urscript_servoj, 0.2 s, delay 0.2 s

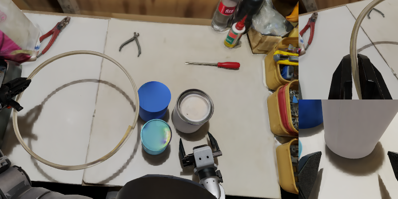R joints 25 -8 14 -23 -10 6 9, 225 -95 43, 89 29 -36, 36 -92 16, 82. L joints -14 67 38 30 -12 30 -76, 284 397 186, 79 -30 -53, -34 -94 1, 7. Camera 98 29 732, 32 5 -95, 16 -99 0
servoj([0.4422, -0.1420, 0.2446, -0.4001, -0.1737, 0.0990, 0.1609]) # right
rq_move(0) # right
servoj([-0.2413, 1.1620, 0.6719, 0.5266, -0.2154, 0.5273, -1.3352]) # left
rq_move(233) # left

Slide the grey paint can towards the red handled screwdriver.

servoj([0.4066, -0.1265, 0.2532, -0.3900, -0.1825, 0.1215, 0.1545]) # right
servoj([-0.2362, 1.1652, 0.6754, 0.5270, -0.2175, 0.5298, -1.3345]) # left
rq_move(255) # left
